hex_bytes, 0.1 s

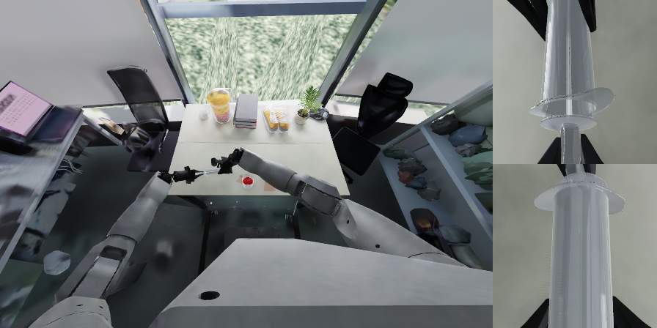R -169 817 348, -67 73 -12, -17 0 99, 37. L -277 812 327, 74 56 36, 12 42 -90, 12. Base. Camera 874, 1 90 44, 100 -1 0

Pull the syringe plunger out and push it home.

800800800800800800BAC7EC8057DC80180D804FFF800800800
